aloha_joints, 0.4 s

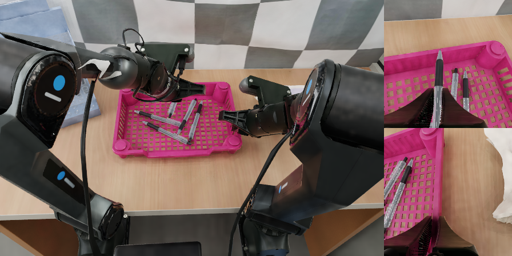R joints -21 78 -18 66 31 -73, 239 -132 43, 50 34 -80, 4 -93 -37, 7. L joints -26 85 -37 3 10 -17, 315 16 80, 56 -25 -79, -21 -96 15, 9. Camera -192 1 581, 62 -3 -78, -2 -100 2
[-0.458, 1.483, -0.641, 0.055, 0.168, -0.301, 0.09, -0.360, 1.364, -0.319, 1.153, 0.535, -1.279, 0.07]

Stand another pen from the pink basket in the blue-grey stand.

[-0.365, 1.312, -0.717, 0.346, 0.487, 0.217, 0.05, -0.363, 1.372, -0.317, 1.137, 0.540, -1.265, 0.01]
